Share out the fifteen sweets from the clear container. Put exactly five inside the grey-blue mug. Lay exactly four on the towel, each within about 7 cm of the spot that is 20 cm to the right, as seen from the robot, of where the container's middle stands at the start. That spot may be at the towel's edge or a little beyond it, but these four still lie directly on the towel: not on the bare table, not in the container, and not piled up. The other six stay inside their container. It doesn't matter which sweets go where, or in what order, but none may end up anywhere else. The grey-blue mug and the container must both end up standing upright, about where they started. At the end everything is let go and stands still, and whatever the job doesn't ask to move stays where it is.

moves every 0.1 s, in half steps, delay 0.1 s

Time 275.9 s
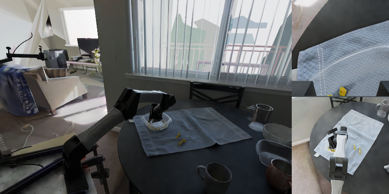C523 R507641472464571560592536512026

R500500500500500500495
R500500500500498500495
R500502500500500500495
R498500498500500500495
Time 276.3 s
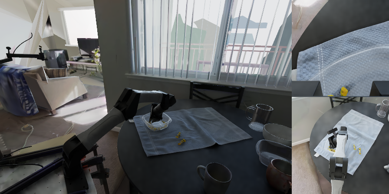C523 R508641472465571561593536512019

R496498496498500502495
R496500496498498502495
R498498496500500502495
R498498498500500502495
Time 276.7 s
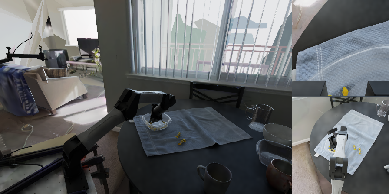C523 R508641472465571561593536512012

R498498498500500500495
R496498498500500500495
R498498498500500502495
R498498498500500502508
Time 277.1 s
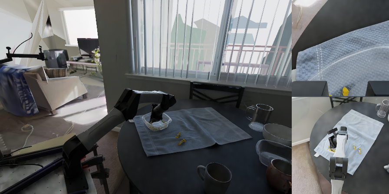C523 R508641472464571561592536512011

hold
hold
hold
hold
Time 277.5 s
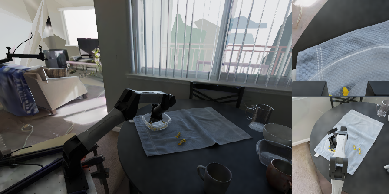C523 R508641472464571561592536512012

hold
hold
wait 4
R510454509507500490500
R517408515515500483500
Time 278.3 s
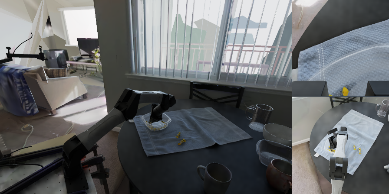C523 R507641471463571560592538512012

R523364519521500475500
R529320524528500469500
R529338526526500469500
R541346514524508467500
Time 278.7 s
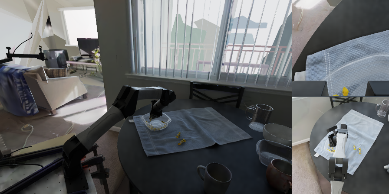C523 R508630472466570563593533513012

R554362499520514465500
R571400482512526467500
R590426471510536466500
R606452459506546466500
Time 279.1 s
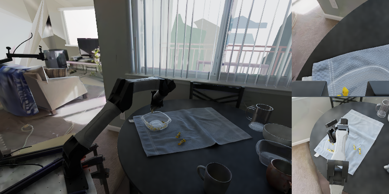C523 R510617472474570566596525512012

R615464454506552466500
R613464454508552464500
R608454456510552462500
R606442455512552459500
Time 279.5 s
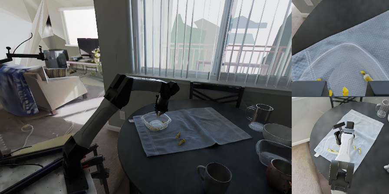C523 R520621460494576564598518488012

R605436453514554457500
R601434447516556457500
R597434443516556459500
R591442439516556461500
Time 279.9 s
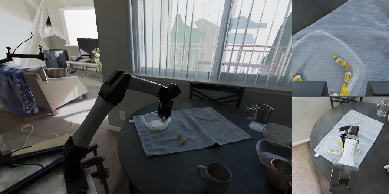C523 R528623449516578560593508465012

R585448438516556463500
R571468444514548467500
R563484453511542473500
R551500473509530480500
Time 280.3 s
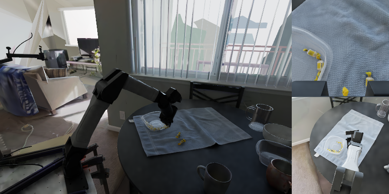C523 R534626437535577553583501444012

R543506486509522484500
R538496500509514484500
R530512502507510488500
R522526499504508494500
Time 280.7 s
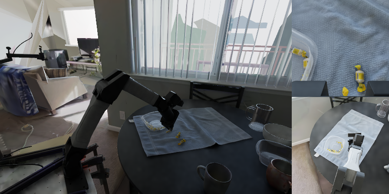C523 R536629434540577550578499438012

R518536499502508496500
R514540497502506500500
R514532497502506498500
R516522499502506496500
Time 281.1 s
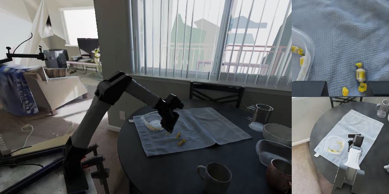C523 R536634434539578548578500437012

R518518499504506494500
R518518499504506496500
R516522499504506496500
R516524499502506496500
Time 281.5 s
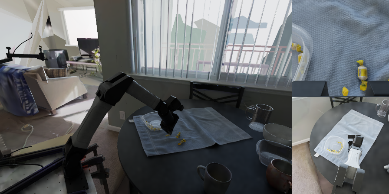C523 R535636433538580548578501437012

R518518499502506494500
R520510499504506494500
R520506501504506492500
R520502501504506492500
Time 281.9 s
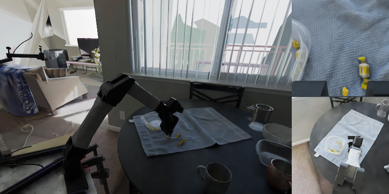C523 R535639433536581547578502437012

R520502501504506492500
R520502501504506492500
R518502501504506492500
R516502501504504494500
R512502501
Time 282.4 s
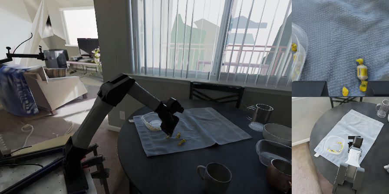C523 R536639433538580547577501436012

R508498500
R502498502
hold
hold
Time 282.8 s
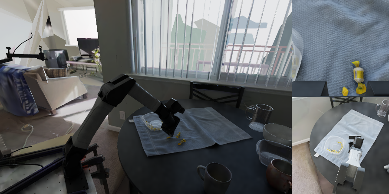C523 R538639433541578548576500435012

hold
hold
R498498500500500500514
R498498500500500500509
hold
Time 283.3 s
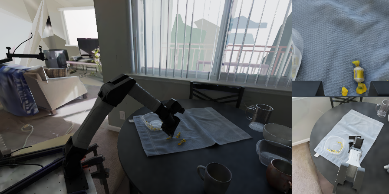C523 R538639433540578548576501435016

R500496500500500500495
R500496502500500500505
R500496502
R500496500
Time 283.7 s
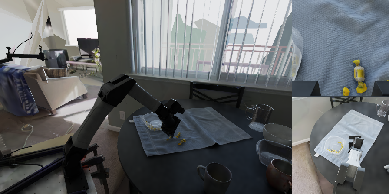C523 R537640433540578547576501435021

R500496500
R508452506504498492500
R517410511509500482500
R521366513513500475500
R525324515518500467500
R521348513516498471500
R505372516509486480500
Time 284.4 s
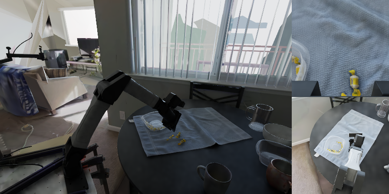C523 R539630434545574550576498434021

R493402522501476488500
R481434525492462498500
R470448530488452503500
R460470530485446509500
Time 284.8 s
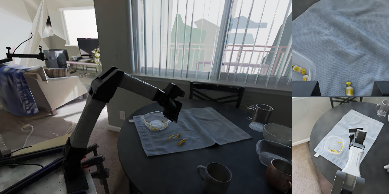C523 R542614436548569555580493440021

R450500531481442515500
R436534529479440523500
R425554526478440529500
R415552524480438531500
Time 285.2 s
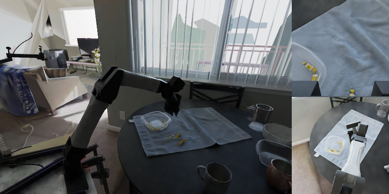C523 R540610440534572560591491459021

R417536524484438529500
R419520526491438528500
R417514526497438526500
R413512523499442528500
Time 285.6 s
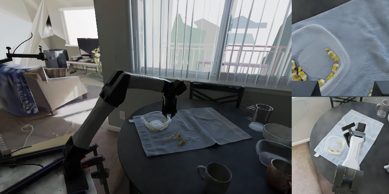C523 R533615443510579560599500484021

R415512520501446528500
R423510516501454526500
R431506514503460522500
R439502511505468518500
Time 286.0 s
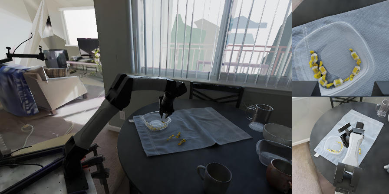C523 R525616446490580560599509505021

R447498511505472516500
R453498514505474514500
R457498516507476514500
R457498516507476514500
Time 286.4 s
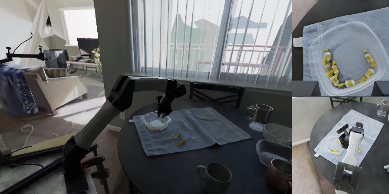C523 R521616446479578559598515515021

R459500514505480512500
R467498514505484510500
R473498513504488508500
R479498513504490506500
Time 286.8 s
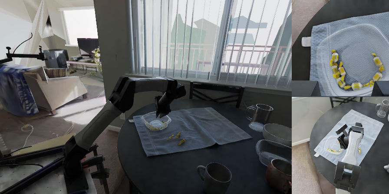C523 R518616446473577558596518520021

R481500511504490504500
R481500511504490504500
R483500511504492504500
R490500507
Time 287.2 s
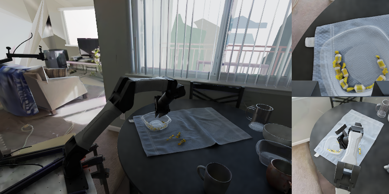C523 R516616447470576558595519523021

R496500504
hold
hold
hold
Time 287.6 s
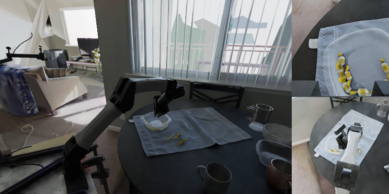C523 R515616448468575558595520526021

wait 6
R495510520496500496500
R490518542494498494500
R483528563494496492500
R480534577493496488500
R480534577493498486500
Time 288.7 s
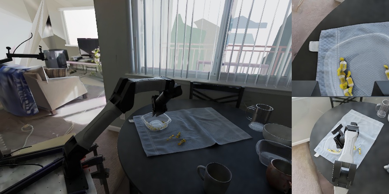C523 R512618454467576556594520528021

R488530573495502484500
R494528568497504484500
R497530566497504484500
R505522548497506486500
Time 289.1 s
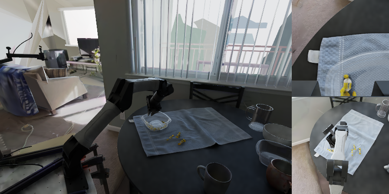C523 R506623464467579552593518531021

R504532536497506490500
R505536526494506492500
R505540522494506494500
R505536516494506494500
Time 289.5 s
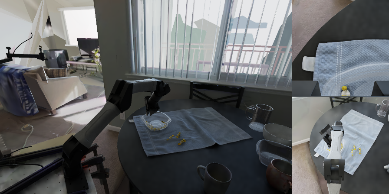C523 R504627469469580551594516531021

R503532512494504496500
R507524510496504496500
R508524508496504496500
R506526504496504496500
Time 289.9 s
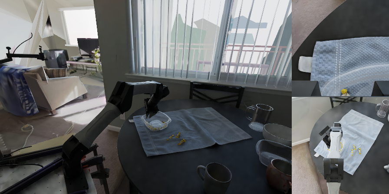C523 R503632470468581549594518531021

R506524504496504498500
R504524504
R502530502
R504524504
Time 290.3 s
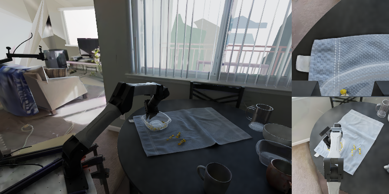C523 R503634470468582548594519530021

R502520502
R502516504
R502516502
R502514502
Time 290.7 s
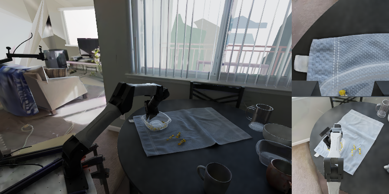C523 R503635470468582548594518530021

R502514502
R500512502
R500508502
hold
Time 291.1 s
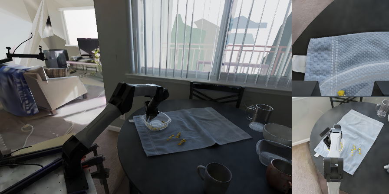C523 R503636470469582548594518529021

hold
R502496500
R502496498
hold
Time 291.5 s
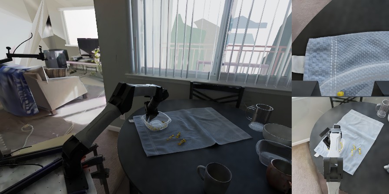C523 R503637471470583548594518528021

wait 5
R498504498498500502500
R498510496
R496516496496500504500
R496520494494500504500
R494526494494500506500
R494528492494500506500
R494522494494500506500
R496514494
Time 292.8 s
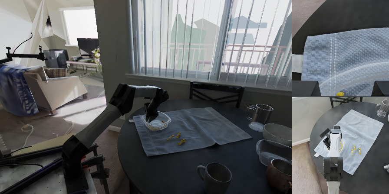C523 R503640470469583546594519528021

R498508496
R496506494
R496504494
R494504494
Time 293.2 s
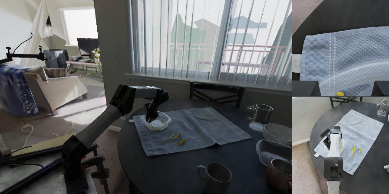C523 R503641470469583546594520528021

R496504496
R496504496
R498502496
hold
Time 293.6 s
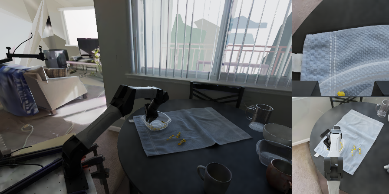C523 R503641470468583545594521528021

hold
hold
hold
R502500500502500498495
R500500500500500498495
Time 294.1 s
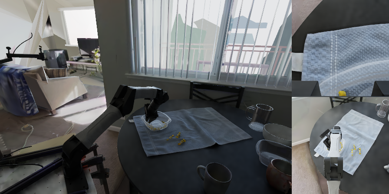C523 R502641469467583545594522528019

R500500502500500498495
R502500502502500498495
R502500500502500498495
R502500500502500498495
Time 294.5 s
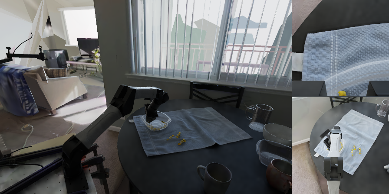C523 R502641469467583545594522528013

R502498502500500498495
R502498502500500500495
R502498502500500500508
hold
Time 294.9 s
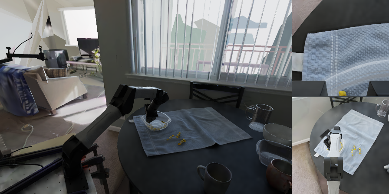C523 R502641469467583545594522528013

hold
hold
hold
hold
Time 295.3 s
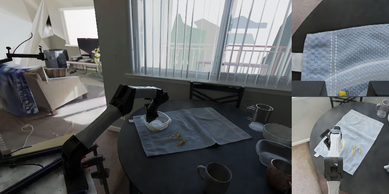C523 R503641470468583545594521528013

R504460504506500494500
R509418511513500489500
R513374515519500483500
R517330519527500475500
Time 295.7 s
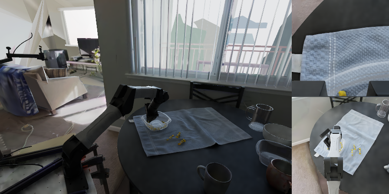C523 R503640470469583546594520528013

R515340519525500477500
R526334509527506475500
R534350496523512477500
R549392475515524481500
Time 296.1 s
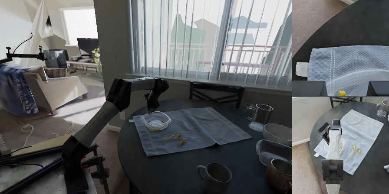C523 R506622473477581554595508529013

R568422461511532483500
R583450446509542484500
R593462445509546484500
R589462445509546484500
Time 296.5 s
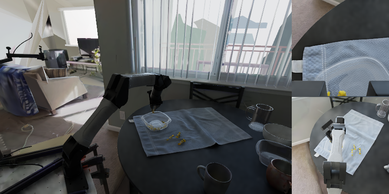C523 R513617466487582556599504516013

R587454452511546483500
R583446452513546481500
R581442450515546479500
R579442446515546479500
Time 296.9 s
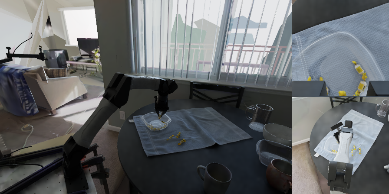C523 R523620456501584555600503493013

R579444442515548477500
R575446440515548477500
R571448436515548479500
R569446436515548479500
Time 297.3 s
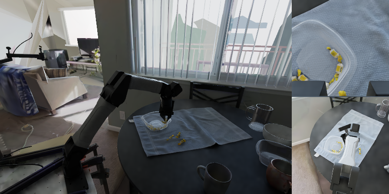C523 R531621445516584553596500471013

R570446434517548477500
R562452431515548479500
R558460431515548479500
R547480442513540483500
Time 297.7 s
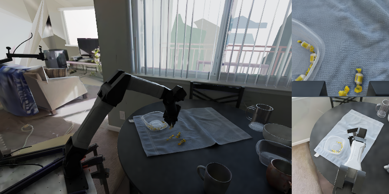C523 R538623432530583548587498450013

R539496452511534487500
R526514469506524492500
R517520483504516496500
R514514495504510496500
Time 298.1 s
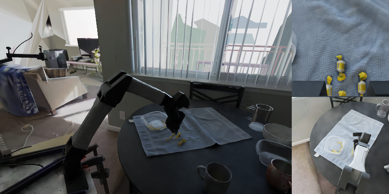C523 R541628424537583542578497437013

R508528496502506500500
R500542494500504504500
R498550492500504506500
R498542492500504506500
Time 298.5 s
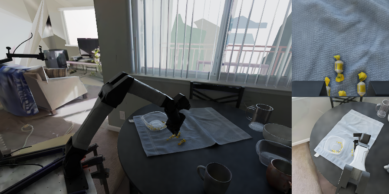C523 R542632424536583541577498436013

R500530494
R502522494
R502518494502504500500
R500522494
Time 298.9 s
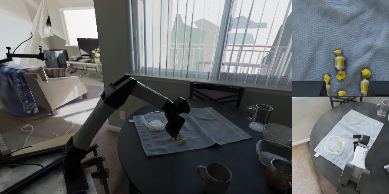C523 R541636424534585540577499436013

R498528494502504502500
R498530492500504504500
R498526494
R500518494
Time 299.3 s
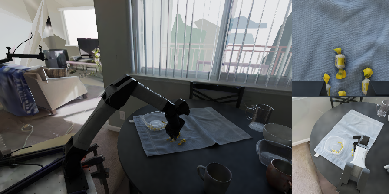C523 R540639424532586539577500436013

R504506496
R504502496
R504502496
R504502496
R504502496
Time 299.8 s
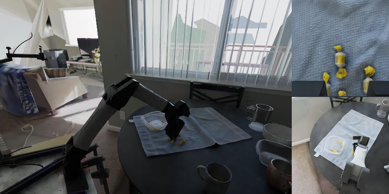C523 R540640424532586539577501436013

R504502496
R502500496
hold
hold
